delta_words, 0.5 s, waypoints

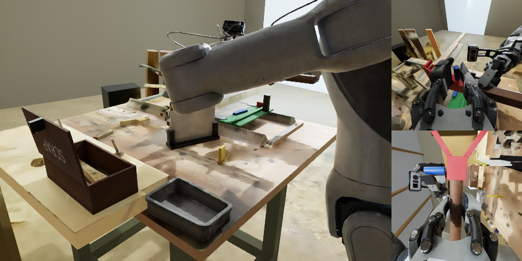R 216 189 1041, -93 -1 -36, -1 100 0, 26. L 165 131 1066, 36 -4 93, 93 4 -36, 11. Camera 427, 0 37 93, 100 0 0

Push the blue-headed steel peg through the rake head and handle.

R near 1 tipaway 0 close 26 L down 11 tipaway 0 close 11
